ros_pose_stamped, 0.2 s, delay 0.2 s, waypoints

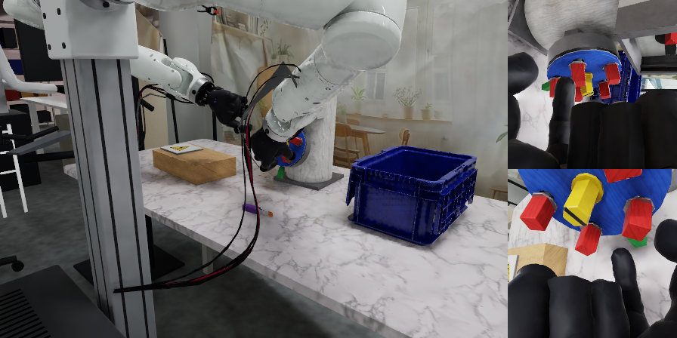R 461 -68 113, 79 -8 -60, 16 -93 33, 28, tips -17 -138 197, -5 -168 191, -30 -138 94, -13 -136 83, 2 -128 80. L 465 81 191, 74 4 -67, 5 -100 -1, 26, tips -33 150 185, -22 173 181, -29 139 86, -18 136 76, 1 130 70. Camera -291 -662 371, 70 65 -29, 68 -73 0
right_pose: {position: {x: 0.4612, y: -0.0679, z: 0.1127}, orientation: {x: 0.883, y: 0.150, z: 0.429, w: 0.117}}
right_gripper: {position: 0.0278}
right_thumb: {thumb_x: -0.0166, thumb_y: -0.1377, thumb_z: 0.1972}
right_index: {index_x: -0.0052, index_y: -0.1682, index_z: 0.1908}
right_middle: {middle_x: -0.0298, middle_y: -0.1375, middle_z: 0.0944}
right_ring: {ring_x: -0.0133, ring_y: -0.1364, ring_z: 0.0825}
right_little: {little_x: 0.0019, little_y: -0.1284, little_z: 0.0801}
left_pose: {position: {x: 0.4647, y: 0.0812, z: 0.1913}, orientation: {x: -0.914, y: -0.021, z: -0.406, w: 0.014}}
left_gripper: {position: 0.0255}
left_thumb: {thumb_x: -0.0326, thumb_y: 0.1500, thumb_z: 0.1849}
left_index: {index_x: -0.0216, index_y: 0.1727, index_z: 0.1807}
left_middle: {middle_x: -0.0290, middle_y: 0.1390, middle_z: 0.0856}
left_ring: {ring_x: -0.0179, ring_y: 0.1360, ring_z: 0.0758}
left_little: {little_x: 0.0009, little_y: 0.1302, little_z: 0.0697}

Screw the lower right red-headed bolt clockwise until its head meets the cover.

right_pose: {position: {x: 0.4633, y: -0.0646, z: 0.1185}, orientation: {x: 0.828, y: 0.285, z: 0.417, w: 0.242}}
right_gripper: {position: 0.0310}
right_thumb: {thumb_x: -0.0156, thumb_y: -0.1386, thumb_z: 0.1967}
right_index: {index_x: -0.0051, index_y: -0.1680, index_z: 0.1907}
left_pose: {position: {x: 0.4646, y: 0.0808, z: 0.1917}, orientation: {x: -0.914, y: -0.026, z: -0.405, w: 0.013}}
left_gripper: {position: 0.0291}
left_thumb: {thumb_x: -0.0319, thumb_y: 0.1505, thumb_z: 0.1846}
left_index: {index_x: -0.0210, index_y: 0.1717, index_z: 0.1801}
